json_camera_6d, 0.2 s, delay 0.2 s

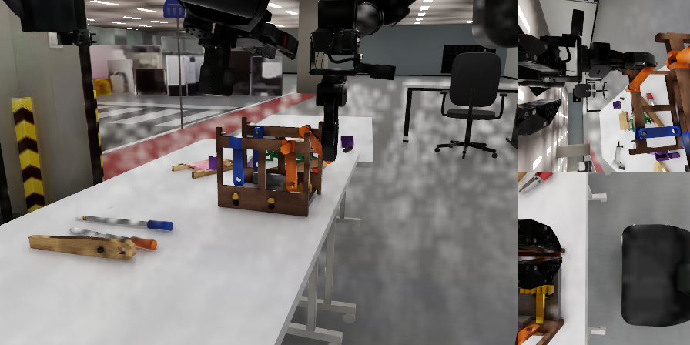R 160 -42 965, 0 96 28, -32 26 -91, 6. L 44 -236 835, 51 7 86, -84 -16 52, 37. Camera 318, 0 -96 -27
{"right": {"position": [0.160, -0.042, 0.965], "rotation": [0.949, 0.085, -0.304, -0.315, 0.262, -0.912], "gripper": 0.006}, "left": {"position": [0.044, -0.236, 0.835], "rotation": [-0.170, 0.985, 0.021, -0.842, -0.157, 0.517], "gripper": 0.037}}

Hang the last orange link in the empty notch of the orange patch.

{"right": {"position": [0.160, -0.034, 0.968], "rotation": [0.949, 0.084, -0.304, -0.316, 0.264, -0.911], "gripper": 0.000}, "left": {"position": [0.044, -0.236, 0.835], "rotation": [-0.171, 0.985, 0.022, -0.841, -0.157, 0.517], "gripper": 0.037}}
